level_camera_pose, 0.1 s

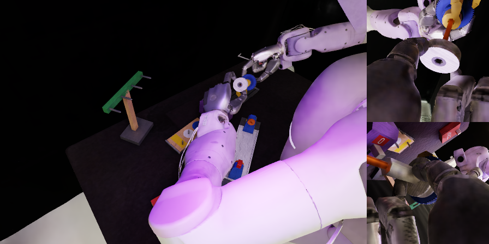R 261 508 665, -37 77 -52, 80 -1 -60, 14, tips -52 -85 193, -48 -103 193, -28 -77 100, -9 -79 93, 10 -87 83. L 184 458 562, 63 33 70, -55 -43 71, 43, tips -53 71 198, -53 127 200, -23 75 103, -3 77 97, 16 85 87. Camera 703, 0 75 66, 100 1 0
R565627416463577448580499440014t500500500i500500500m500500500r500500500l500500500 L546614391563533570445457571043t500500500i500500500m500500500r500500500l500500500

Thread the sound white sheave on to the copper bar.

R565627416463577448580499440000t500501500 L546615391564533570445457571000
